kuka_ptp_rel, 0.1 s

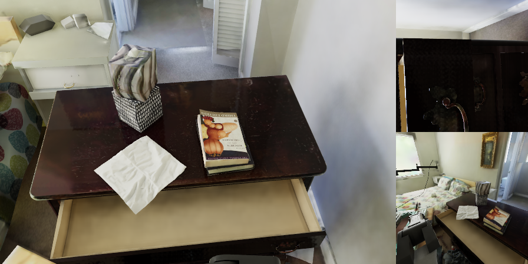R joints -68 157 92 6 -63 29, 319 -364 -81, 92 11 -38, -37 -14 -92, 7. Camera -102 -276 860, 62 26 -74, 39 -92 0

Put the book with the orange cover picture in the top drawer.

PTP_REL {A1 0.66, A2 -4.39, A3 -2.54, A4 -1.91, A5 0.60, A6 -2.87}
GRIP(8.2)
